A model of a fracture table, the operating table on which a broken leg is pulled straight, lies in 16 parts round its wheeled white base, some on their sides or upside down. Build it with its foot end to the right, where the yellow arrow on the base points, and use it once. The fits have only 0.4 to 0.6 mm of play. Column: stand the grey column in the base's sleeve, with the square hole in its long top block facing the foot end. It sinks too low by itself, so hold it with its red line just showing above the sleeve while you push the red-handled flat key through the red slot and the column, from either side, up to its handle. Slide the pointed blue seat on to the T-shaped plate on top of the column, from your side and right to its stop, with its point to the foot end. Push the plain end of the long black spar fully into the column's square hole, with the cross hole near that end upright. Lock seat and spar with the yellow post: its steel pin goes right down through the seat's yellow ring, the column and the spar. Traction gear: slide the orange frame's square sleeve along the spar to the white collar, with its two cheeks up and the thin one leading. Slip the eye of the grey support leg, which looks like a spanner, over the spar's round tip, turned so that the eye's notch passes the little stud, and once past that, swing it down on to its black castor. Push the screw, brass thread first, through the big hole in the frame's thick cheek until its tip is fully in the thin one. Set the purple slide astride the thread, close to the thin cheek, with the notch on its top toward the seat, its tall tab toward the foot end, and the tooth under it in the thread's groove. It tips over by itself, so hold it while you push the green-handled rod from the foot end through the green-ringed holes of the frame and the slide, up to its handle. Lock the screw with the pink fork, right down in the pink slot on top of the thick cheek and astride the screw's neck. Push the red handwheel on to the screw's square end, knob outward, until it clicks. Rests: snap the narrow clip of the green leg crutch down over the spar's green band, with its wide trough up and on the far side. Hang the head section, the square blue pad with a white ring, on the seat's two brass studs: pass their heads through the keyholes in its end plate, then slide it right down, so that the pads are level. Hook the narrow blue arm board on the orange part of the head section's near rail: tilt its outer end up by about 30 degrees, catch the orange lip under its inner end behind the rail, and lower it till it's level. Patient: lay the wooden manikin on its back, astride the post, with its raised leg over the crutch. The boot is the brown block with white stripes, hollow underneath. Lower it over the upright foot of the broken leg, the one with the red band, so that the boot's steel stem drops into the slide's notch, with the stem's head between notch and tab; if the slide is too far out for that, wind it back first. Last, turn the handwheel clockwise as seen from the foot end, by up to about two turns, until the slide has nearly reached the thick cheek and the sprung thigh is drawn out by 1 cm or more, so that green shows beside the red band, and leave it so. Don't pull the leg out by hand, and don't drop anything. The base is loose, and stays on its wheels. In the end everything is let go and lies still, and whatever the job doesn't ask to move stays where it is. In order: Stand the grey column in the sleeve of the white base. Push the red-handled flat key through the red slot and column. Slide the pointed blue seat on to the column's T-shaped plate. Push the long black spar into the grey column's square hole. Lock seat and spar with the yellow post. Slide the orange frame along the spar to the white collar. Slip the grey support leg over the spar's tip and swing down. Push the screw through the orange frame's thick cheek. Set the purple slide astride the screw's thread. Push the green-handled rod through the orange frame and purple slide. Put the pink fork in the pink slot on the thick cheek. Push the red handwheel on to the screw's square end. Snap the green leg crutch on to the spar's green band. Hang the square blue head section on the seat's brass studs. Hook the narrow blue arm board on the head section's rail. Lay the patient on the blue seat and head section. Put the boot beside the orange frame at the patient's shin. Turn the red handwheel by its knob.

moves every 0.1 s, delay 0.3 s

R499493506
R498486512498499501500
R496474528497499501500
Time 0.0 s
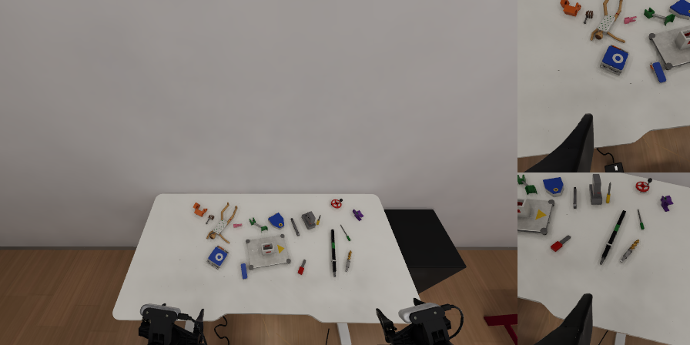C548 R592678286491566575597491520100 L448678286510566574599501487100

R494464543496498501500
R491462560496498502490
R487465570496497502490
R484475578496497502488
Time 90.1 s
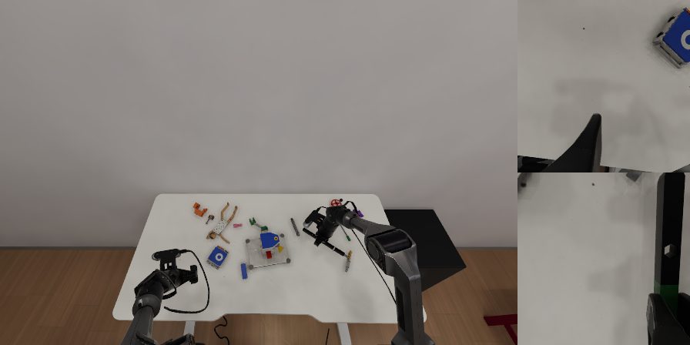C548 R564738363492600504560502580012 L432711319501591542599492514089

R468484499504459506490
R471486499504471505490
R473488500503481504490
R476490500502490502490
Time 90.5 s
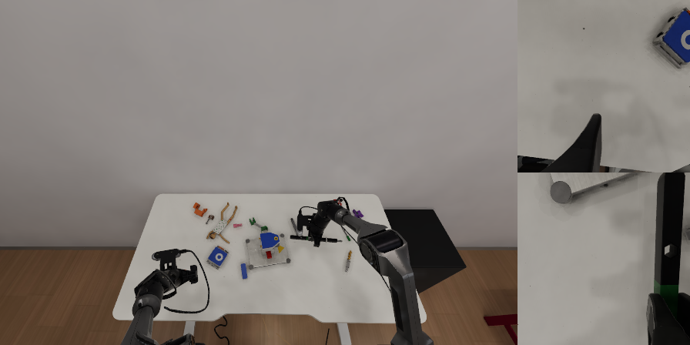C548 R553735363486599498508503600012 L432711319501591542599492514089

R479491500502496501490
R484492501
R487492502
R491492503
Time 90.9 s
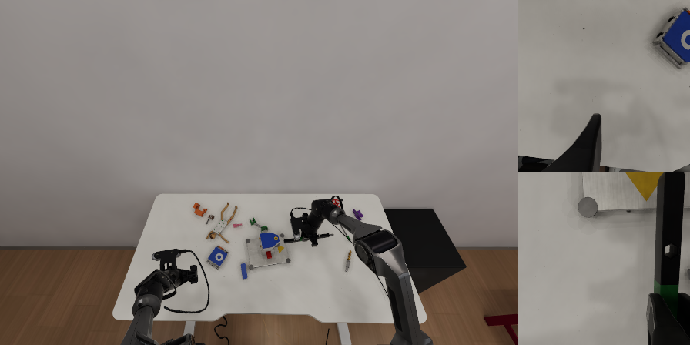C548 R546733362483599496487502599012 L432711319501591542599492514089

R494492504
R495492504
R495492504
R495492504
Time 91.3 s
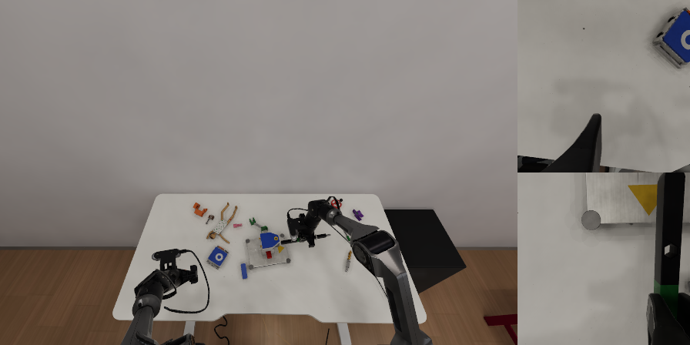C548 R543733361483598496485502599012 L432711319501591542599492514089

R495492504
R496493503
R498494503
R500495502
R500496502
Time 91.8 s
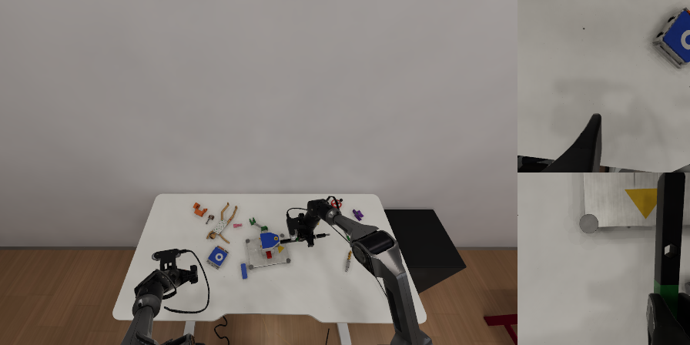C548 R543733362483598496486501599012 L432711319501591542599492514089

R500497502
R500498501
hold
hold
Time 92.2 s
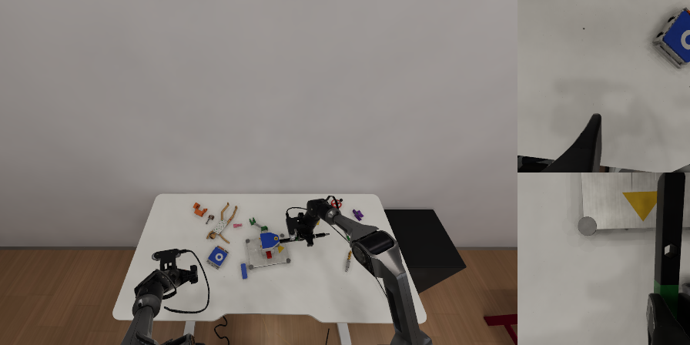C548 R542732362483598497486501599012 L432711319501591542599492514089

hold
hold
hold
R499499499500499501490
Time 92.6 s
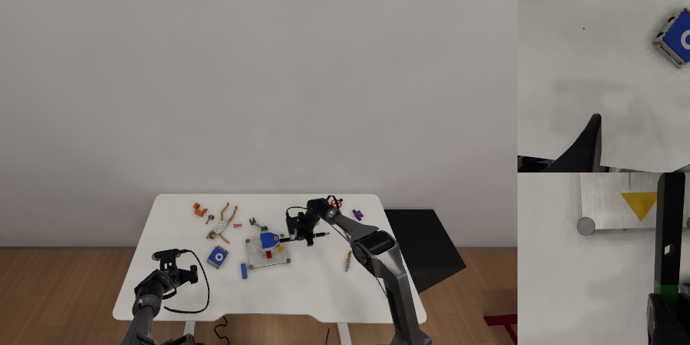C548 R542732362483598497486500599012 L432711319501591542599492514089

R498498499
R498499499
R498500498
R497500498
R497501498
R497501498
R497501498
R496501498
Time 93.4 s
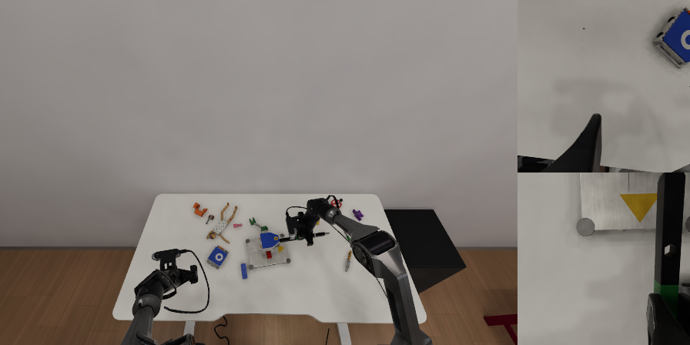C548 R542731362482598498486500599012 L432711319501591542599492514089

R495501499
R494501499
R493501499
R495502498
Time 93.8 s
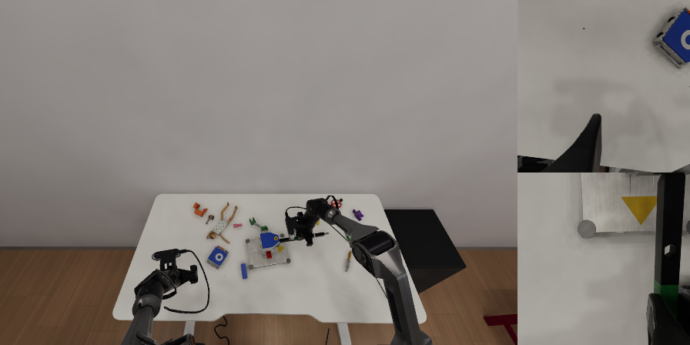C548 R541731362482598497485500599012 L432711319501591542599492514089

R496502499
R496502499
R496502499
R496502499
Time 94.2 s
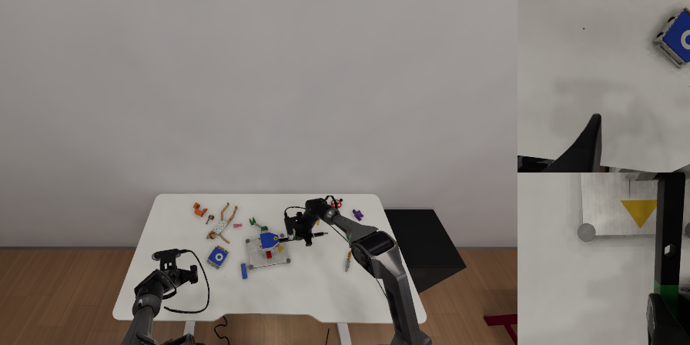C548 R540731362483598498485500599012 L432711319501591542599492514089

R496502499
R496502499
R497502499
R497502499
R498501500
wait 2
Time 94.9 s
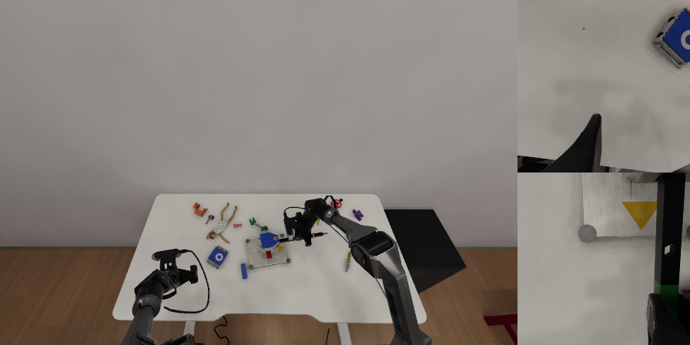C548 R540731362483598497485500599012 L432711319501591542599492514089

hold
hold
R496500499499500499507
R492499499
